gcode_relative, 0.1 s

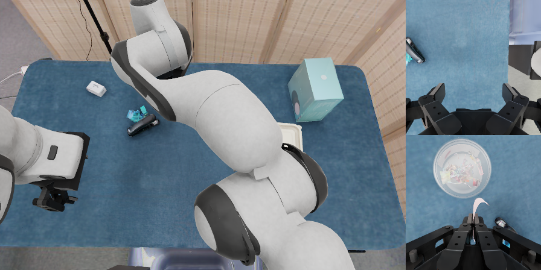R 663 104 113, -12 -7 -99, -96 25 10, 2. L 324 247 307, -1 -3 -100, -100 0 1, 85. Camera 234 -25 831, 36 1 -93, 5 -100 1

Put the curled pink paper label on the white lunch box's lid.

T1 G91 G1 X-3.1 Y-9.6 Z0.4 A0.0 B0.0 C0.0 S0.5
